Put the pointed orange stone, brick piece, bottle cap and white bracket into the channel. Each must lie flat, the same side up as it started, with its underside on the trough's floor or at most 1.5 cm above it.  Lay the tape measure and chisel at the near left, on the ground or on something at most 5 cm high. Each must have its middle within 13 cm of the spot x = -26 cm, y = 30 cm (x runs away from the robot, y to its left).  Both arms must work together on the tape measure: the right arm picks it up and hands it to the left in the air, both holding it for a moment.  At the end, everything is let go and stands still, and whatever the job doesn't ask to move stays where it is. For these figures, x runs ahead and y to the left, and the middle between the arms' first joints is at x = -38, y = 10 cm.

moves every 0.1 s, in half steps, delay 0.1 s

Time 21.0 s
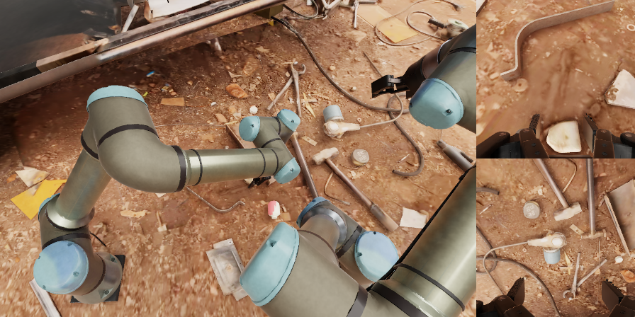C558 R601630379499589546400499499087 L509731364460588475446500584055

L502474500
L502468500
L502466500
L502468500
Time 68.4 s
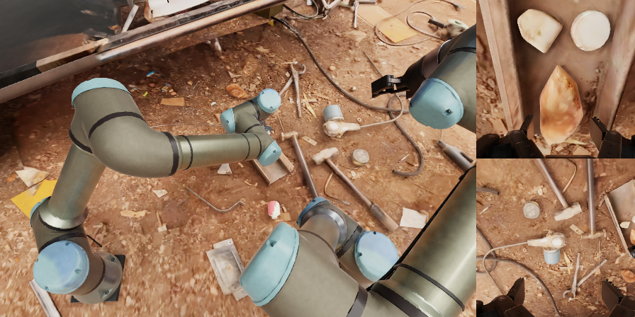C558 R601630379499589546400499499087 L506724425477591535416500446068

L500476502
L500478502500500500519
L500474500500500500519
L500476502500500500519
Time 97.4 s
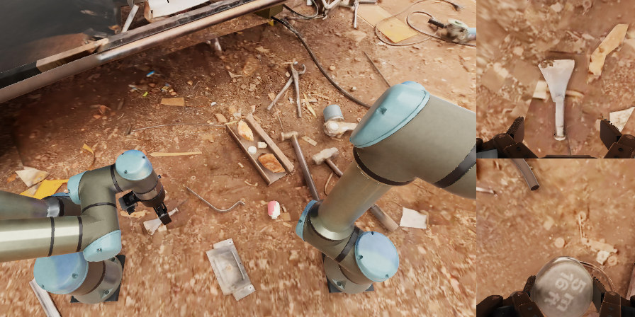C558 R625717391499600500430499429064 L436718329500600500447500585088

R502464500
R500466500
R502474502
R500486502
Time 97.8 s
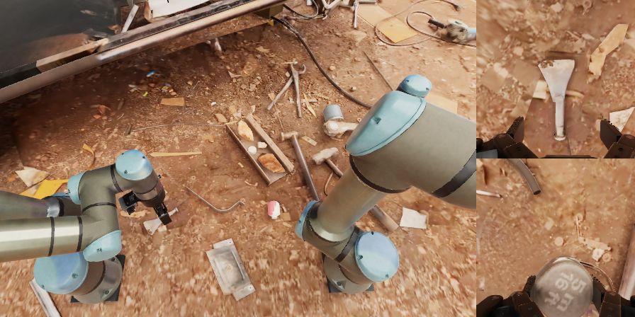C558 R625711391499600500430500429064 L436718329500600500447500585088

R500496500
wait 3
R498500500
R490502497496500502490
R478506497492498507490
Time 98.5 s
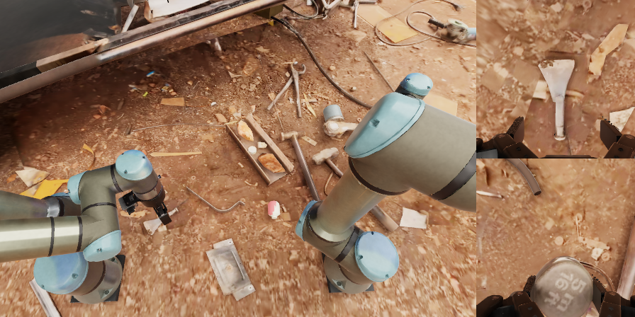C558 R624710391499600500430500429064 L436718329500600500447500585088

R464510492487496513490
R453514489485496517490
R441516484481494521490
R431514482476494525490
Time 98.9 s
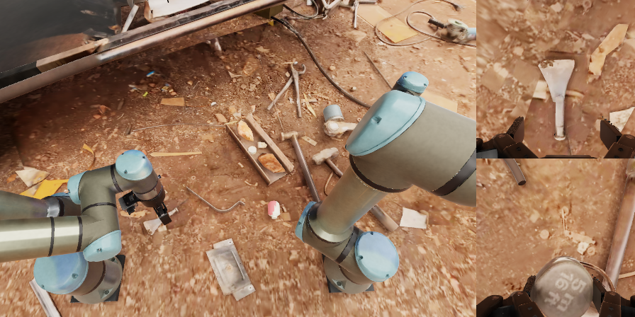C558 R618712389491599492432488428064 L436718329500600500447500585088

R423510475472494526490
R414504471470494528490
R408498464466494530490
R402490460462494534490
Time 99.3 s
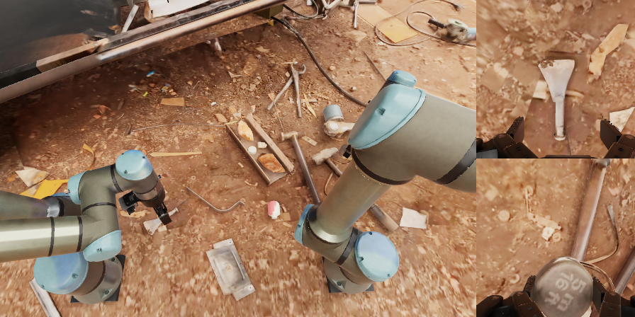C558 R603713384475593474439464430064 L436718329500600500447500585088

R401480456460494534490
R399470454456494533490
R401458452454496531490
R401446452450496531490
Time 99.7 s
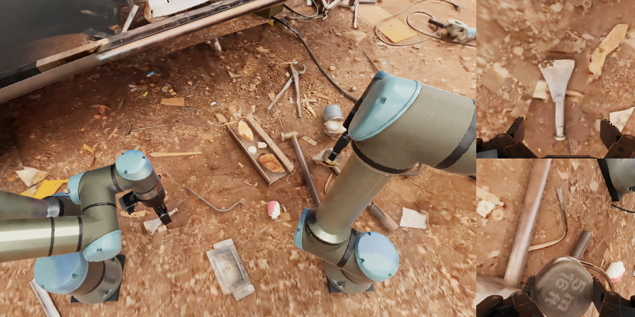C558 R585709376459576450452435441064 L436718329500600500447500585088

R405434452450498531490
R409424456448498529490
R414414461446498527490
R418406469444498523490
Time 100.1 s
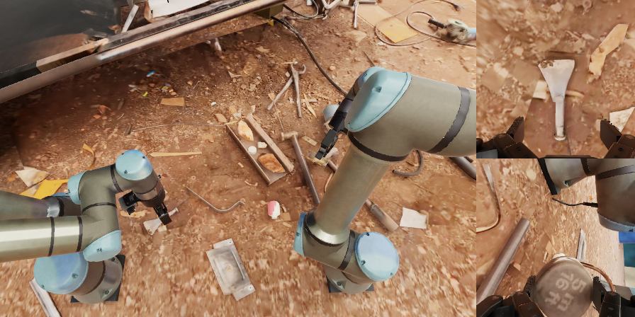C558 R568696368447547429467412465064 L436718329500600500447500585088

R421400475444498523490
R427396483445498519490
R434394492445498517490
R440396500445498513490
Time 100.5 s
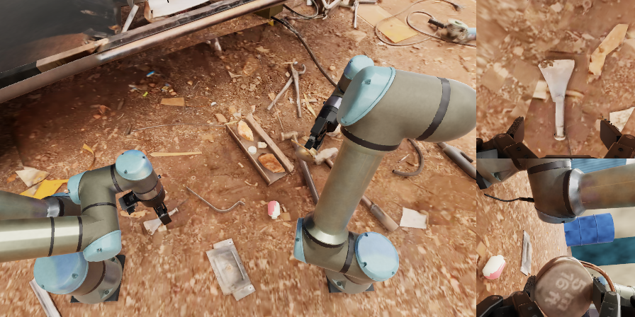C558 R554678364444512418480402498064 L436718329500600500447500585088

R443400509447498511490
R447404517449498509490
R450408523452498505490
R454416527454498503490
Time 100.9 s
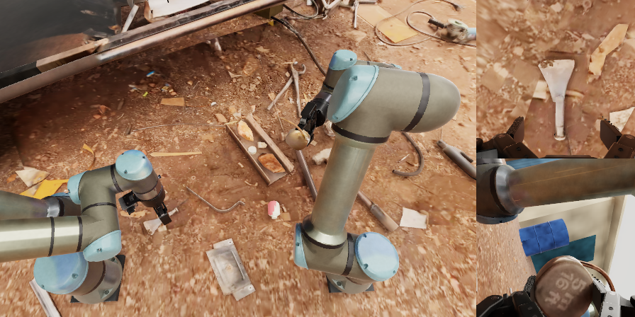C558 R544659365445481418487406531064 L436718329500600500447500585088

R458424529458498501490
R464434530464498502490
R468444530468498500490
R472454528472498500490
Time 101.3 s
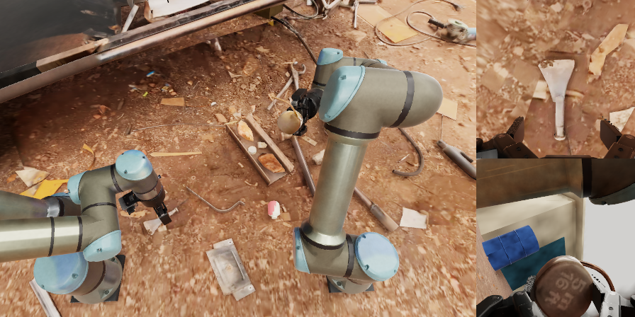C558 R536646371447460425487416553064 L436718329500600500447500585088

R476464525476498501490
R483474517484500501490
R489486511490500499490
R496496506
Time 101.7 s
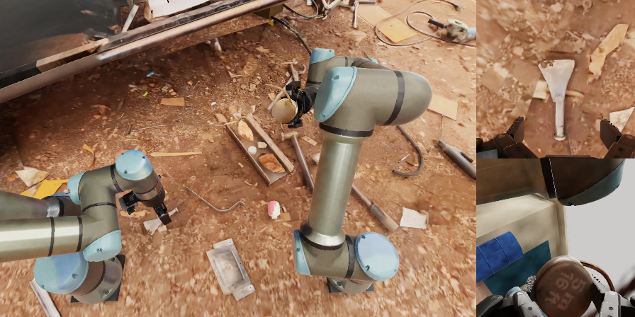C558 R532639375447451431487424564064 L436718329500600500447500585088

hold
hold
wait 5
L523486515506498496500
L587448557523498485500
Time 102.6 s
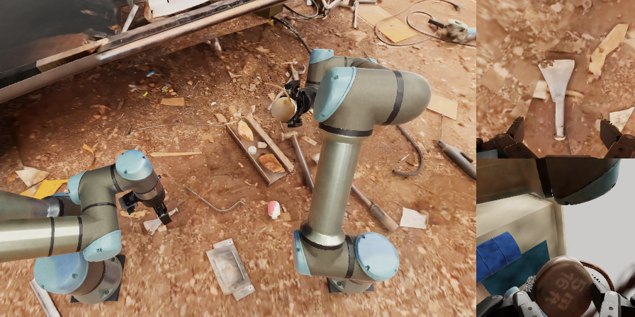C558 R532639375447450432487425565064 L436718329500600500447500585088

L676390609544496469500
L752328644561492452500
L678372597542492465500
L697338594543486457500
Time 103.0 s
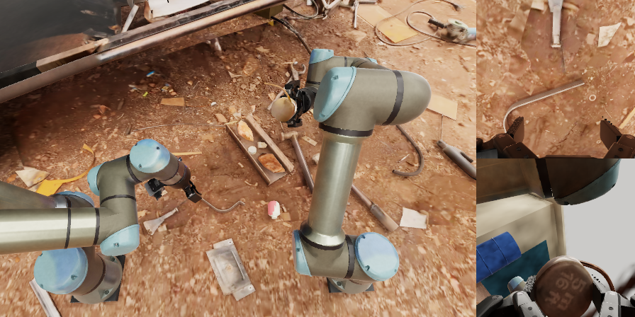C558 R532639375447450432487425565064 L468697348519594527443489581088

L723294592548480445500
L698316576541484450500
L667322552535482452500
L652316539529480448500
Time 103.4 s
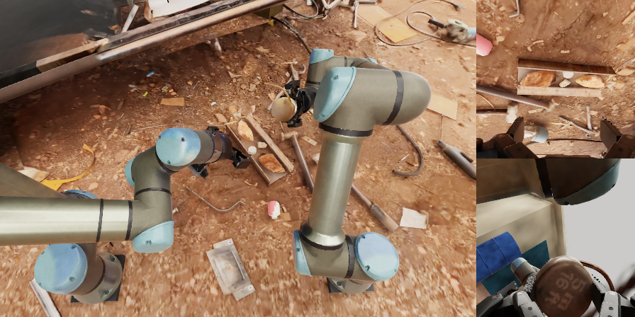C558 R532639375447450432487425565064 L502666362541575552431487572088

L632340532525482453500
L583384515516486465500
L552424507509490477500
L544436505507492482500
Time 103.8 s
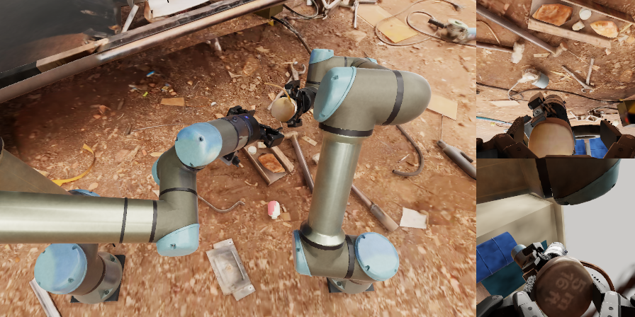C558 R532639375447450432487425565064 L524639367552554566422497563088

L510486503
hold
hold
hold
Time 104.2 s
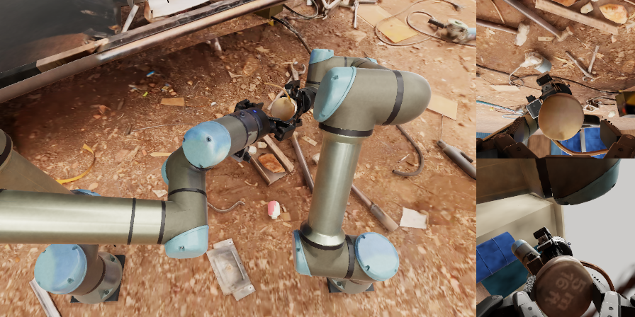C558 R532639375447450432487425565064 L527634368553550569421500561088

hold
L515512519
L543536557
L553548575
L535534550
L509512517
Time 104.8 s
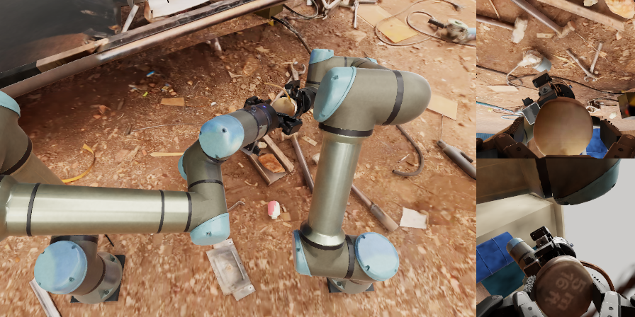C558 R532639375447450432487425565064 L534640377553550569421500561088

hold
hold
hold
L498498500500500498460
L500498500500500498460
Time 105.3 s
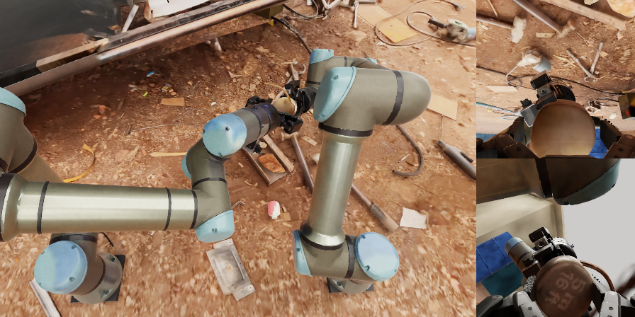C558 R532639375447450432487425565064 L534641378553550569421500561087

L500500500500500500460
L500500500500500500460
L498500502500500502460
L498500502500500500460
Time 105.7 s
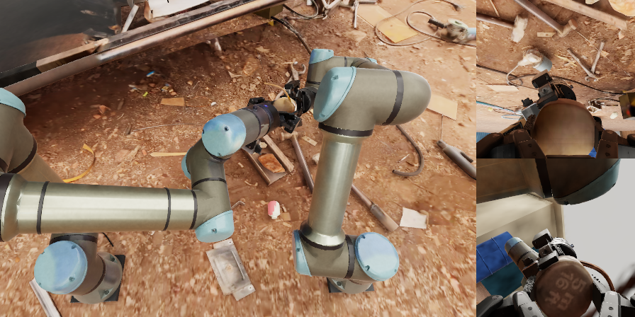C558 R532639375447450432487425565064 L534641378553550568421500561063

L498500502500500500460
hold
hold
hold
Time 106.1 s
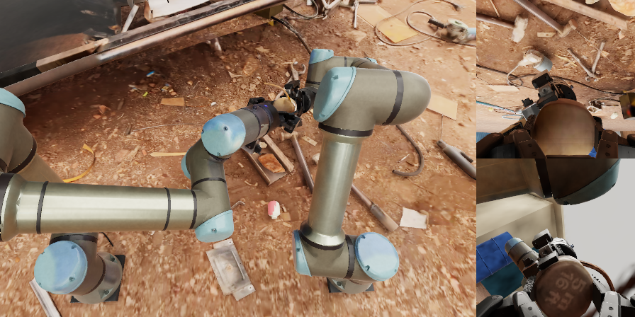C558 R532639375447450432487425565064 L534641378553550568421501561063

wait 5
R500498500500500500524
R500498500500500500524
R500498500500500500524
R500500500502500500517
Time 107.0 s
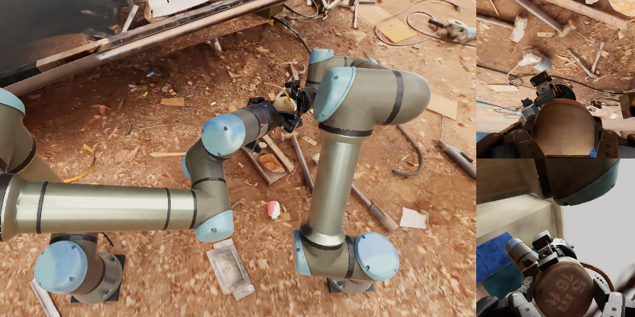C558 R532639375447450432487425565077 L534641378553550568421501561063

hold
hold
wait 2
R522522533
R568564592
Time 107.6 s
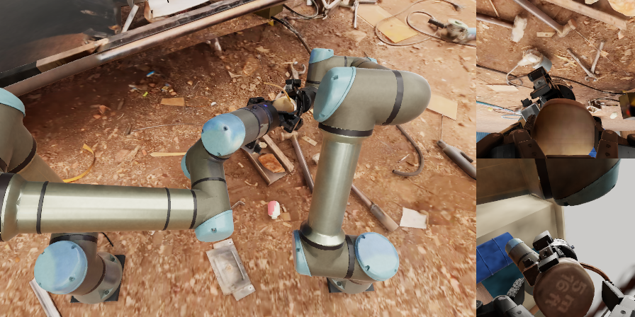C558 R532639376447450431487425565088 L534641378553550568421500561063

R591586616
R562560574
R519522521
hold
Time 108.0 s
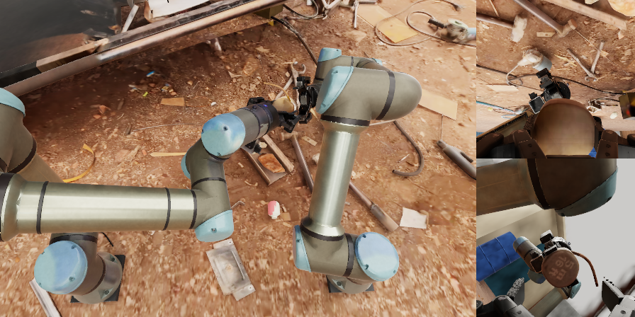C558 R544650390447450431487425564088 L534641378553550568421500561063

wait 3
L495512488498502504490
L479546457489510513490
L450596409478520527490
L410644366466528538490
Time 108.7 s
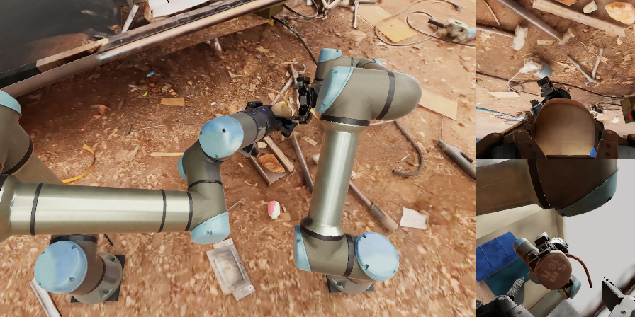C558 R544650390447450431487425565088 L531646373553556564423499564063

L364680333457532547490
L319702314450530555490
L371634376468518536490
L349634378468516538490
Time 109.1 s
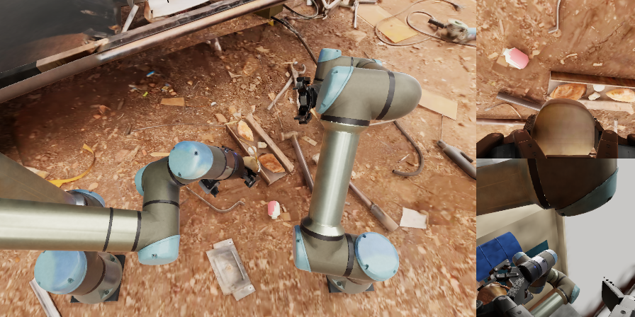C558 R544650390447450431487425565088 L506678344541583537437497578063

L312646370463514546490
L333626385467512540490
L342606402470508536490
L337600410472506536490
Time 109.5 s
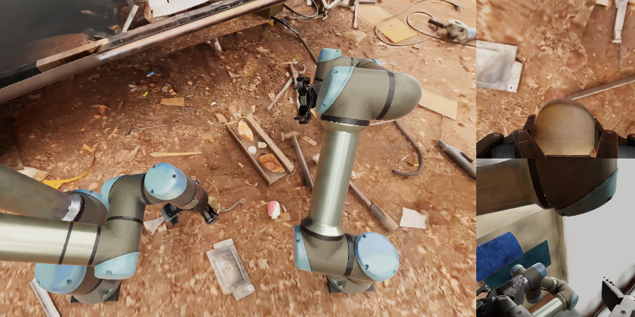C558 R544650390447450431487425565088 L477701324521596516444498583063

L306614400467506544490
L375566440480502527490
L445528475491500511490
L486506493
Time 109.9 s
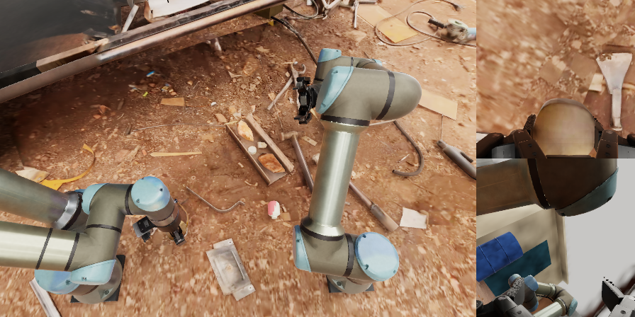C558 R544650390447450431487425565088 L450716310501600500446500584063

hold
hold
hold
L500512498
L500524498
